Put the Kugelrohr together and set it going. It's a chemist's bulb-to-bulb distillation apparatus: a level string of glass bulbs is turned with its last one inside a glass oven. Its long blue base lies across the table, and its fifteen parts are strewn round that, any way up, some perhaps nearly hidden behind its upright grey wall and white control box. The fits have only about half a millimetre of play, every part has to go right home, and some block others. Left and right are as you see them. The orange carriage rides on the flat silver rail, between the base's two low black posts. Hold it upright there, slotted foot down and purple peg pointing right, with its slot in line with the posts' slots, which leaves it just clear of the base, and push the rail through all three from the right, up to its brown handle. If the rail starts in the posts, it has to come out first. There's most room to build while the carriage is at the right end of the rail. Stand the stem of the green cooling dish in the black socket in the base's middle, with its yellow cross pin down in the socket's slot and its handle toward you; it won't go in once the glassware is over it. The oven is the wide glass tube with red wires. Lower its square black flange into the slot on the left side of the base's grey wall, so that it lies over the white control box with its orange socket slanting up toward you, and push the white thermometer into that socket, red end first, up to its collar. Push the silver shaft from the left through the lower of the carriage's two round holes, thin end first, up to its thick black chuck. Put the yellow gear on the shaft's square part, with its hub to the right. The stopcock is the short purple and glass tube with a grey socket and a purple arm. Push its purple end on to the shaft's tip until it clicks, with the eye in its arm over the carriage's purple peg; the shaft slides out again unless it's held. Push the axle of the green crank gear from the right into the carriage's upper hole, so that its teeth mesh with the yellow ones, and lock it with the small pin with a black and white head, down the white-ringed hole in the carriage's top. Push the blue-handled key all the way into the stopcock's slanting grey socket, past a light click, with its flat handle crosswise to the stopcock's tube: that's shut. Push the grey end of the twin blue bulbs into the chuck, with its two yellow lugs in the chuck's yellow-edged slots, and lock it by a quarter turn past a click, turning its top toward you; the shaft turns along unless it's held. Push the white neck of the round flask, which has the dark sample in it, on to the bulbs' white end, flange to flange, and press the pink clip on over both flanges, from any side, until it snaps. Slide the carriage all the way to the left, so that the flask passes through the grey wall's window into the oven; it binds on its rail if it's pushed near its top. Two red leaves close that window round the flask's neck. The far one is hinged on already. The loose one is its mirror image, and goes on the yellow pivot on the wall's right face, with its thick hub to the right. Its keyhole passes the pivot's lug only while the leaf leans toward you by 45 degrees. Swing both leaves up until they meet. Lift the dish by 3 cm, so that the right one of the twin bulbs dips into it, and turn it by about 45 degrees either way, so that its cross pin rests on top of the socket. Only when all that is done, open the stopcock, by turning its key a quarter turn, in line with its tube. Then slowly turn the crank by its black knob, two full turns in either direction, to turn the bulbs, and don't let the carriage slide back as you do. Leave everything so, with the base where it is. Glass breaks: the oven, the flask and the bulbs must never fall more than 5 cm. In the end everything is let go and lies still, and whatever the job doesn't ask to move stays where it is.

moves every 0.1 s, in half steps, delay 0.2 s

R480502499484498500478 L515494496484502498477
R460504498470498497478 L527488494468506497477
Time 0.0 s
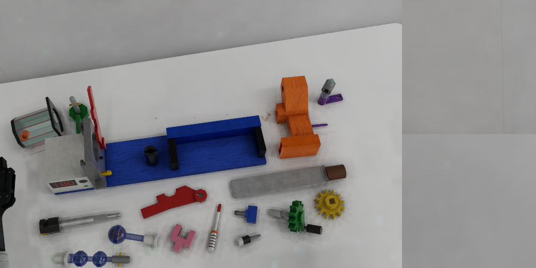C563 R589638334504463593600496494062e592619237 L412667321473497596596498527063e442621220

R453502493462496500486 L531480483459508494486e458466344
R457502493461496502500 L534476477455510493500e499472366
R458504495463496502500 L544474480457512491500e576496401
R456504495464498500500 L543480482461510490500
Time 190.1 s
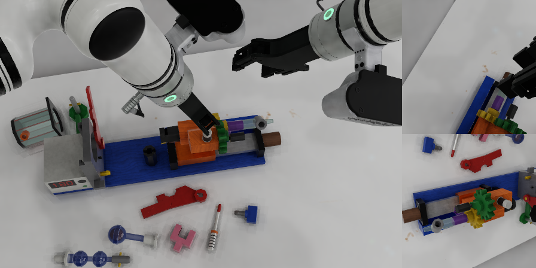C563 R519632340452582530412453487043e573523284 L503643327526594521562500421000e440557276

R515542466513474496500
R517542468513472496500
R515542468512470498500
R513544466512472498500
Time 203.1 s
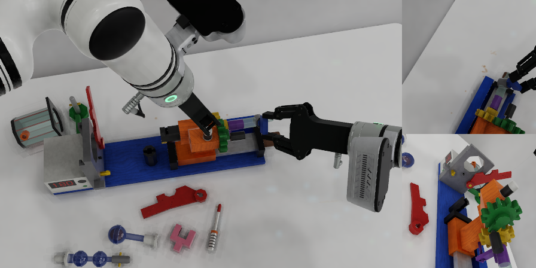C563 R528667337420544541497430571029e607584279 L503643327527594521562500421000e439558275

R504506503
R504506503
R504506503
R504506503
R502502502 L477518503508500489500
R500498500500500500490 L457538505515500480500
R498498500 L447540504510496485500
R500498502500500500514 L451538504511498483500
R500498502500500500514 L450540506516500478500
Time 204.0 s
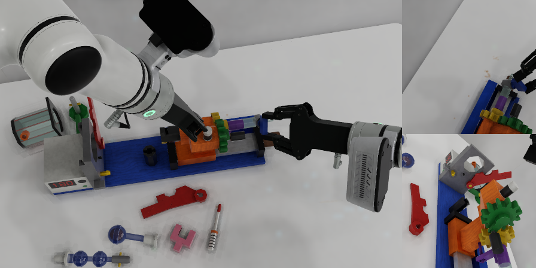C563 R527667337420545541497430571029e607584279 L500646328534590526561500421000e431561272

R500500502500500500511 L447540502511496483500
R520488491 L451540502511496483500
R542478480 L454538509516500478500
R543480482 L451542500509496481500
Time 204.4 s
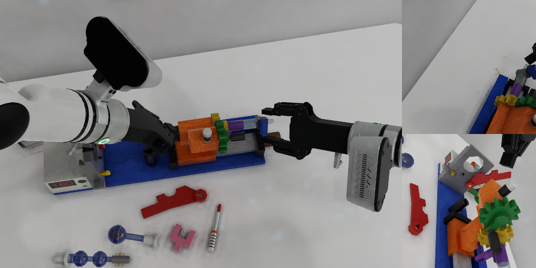C563 R528666337420544541497430571042e608584278 L490654329546582535560500420000e418572260

R533502493507508491460 L456544499507494479500
R527522496515512484460 L457544505514496476500
R523526494508512489472 L460548498505492481500
R520532499510516487492 L494550499498494486500
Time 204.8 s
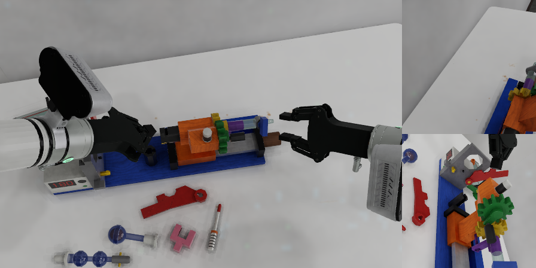C563 R535664335423545545496426567019e614582274 L481660332557570544559503419000e413585249

R515540504517518482500 L519544519502500490500
R513552494515520482500 L533538519501500492500
R515552496515522482500e479604385 L540528514
R511554494515522484500 L529510509
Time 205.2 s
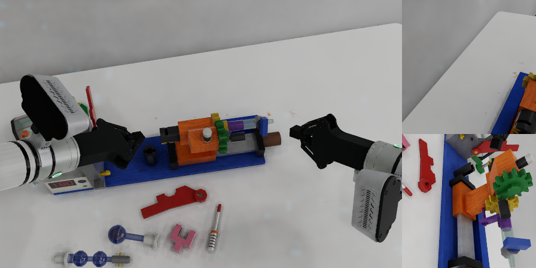C563 R539670337435547559492418557000e618591262 L478670334561564547561500421000e418597245

R509552495517520484500 L512502504
R509554497515520482500
R508552501517520482500
R496544510512514490500
